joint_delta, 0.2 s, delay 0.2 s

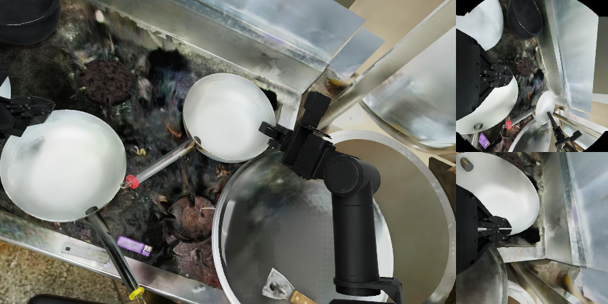R joints -40 -31 24 -78 -76 59 -28, 630 -219 70, 58 21 -79, 5 -97 -22, 4. L joints -37 92 -52 -129 83 25 7, 452 262 191, 65 -41 -65, -53 -85 0, 0. Camera 150 48 896, 41 -19 -89, 19 -94 29

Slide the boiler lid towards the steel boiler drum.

R501498503499503501508539 L499499500501500501501500
